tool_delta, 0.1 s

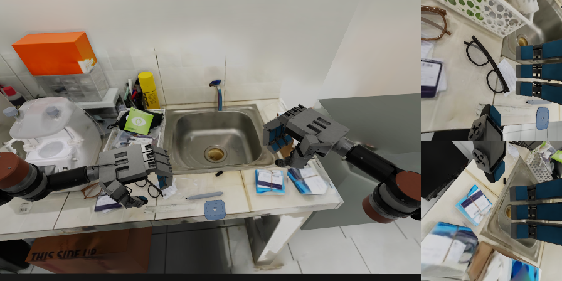R 190 454 381, -19 98 1, 10 3 -99, 22, tips -99 -67 135, -92 -100 129, -68 -118 126, -41 -131 121. L -189 562 325, 5 99 9, 64 -10 76, 44, tips -102 63 137, -102 120 137, -75 135 135, -46 147 130. Base. Head 0 46. Camera 613, 0 72 70, 100 0 0

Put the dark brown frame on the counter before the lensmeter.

R500500500500500500502t500499499i500501500m500501499r500501499 L512515511500498501502t500501500i500500500m500499500r500499500 B500500499 E500499
